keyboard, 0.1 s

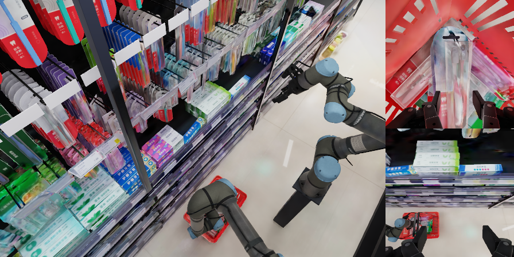R 419 975 888, -38 87 31, 65 1 76, 88. L 108 1932 586, 6 100 6, -9 -5 99, 54. Camera 2054, 0 82 58, 100 0 0

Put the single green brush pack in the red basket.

L> a5 r23 s8 e4 j1 x1
